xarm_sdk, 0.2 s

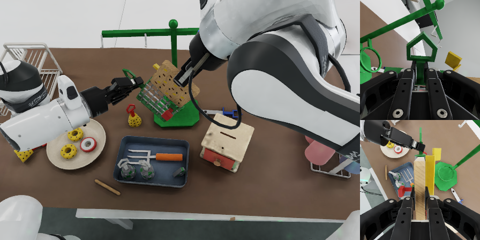R 361 9 432, 22 42 -88, 86 -52 -3, 17. L 438 138 323, 64 -75 -16, -19 -36 91, 13. Camera -14 -2 856, 52 2 -85, 3 -100 0
right.set_servo_cartesian([361.2, 9.3, 432.0, -178.1, -28.2, 58.0])
right.set_gripper_position(169)
left.set_servo_cartesian([437.8, 137.8, 323.1, 100.0, -22.0, 36.9])
left.set_gripper_position(127)

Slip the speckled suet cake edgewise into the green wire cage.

right.set_servo_cartesian([362.0, 12.3, 424.1, -178.1, -28.4, 58.0])
right.set_gripper_position(156)
left.set_servo_cartesian([437.8, 137.9, 323.2, 100.1, -21.9, 36.8])
left.set_gripper_position(5)
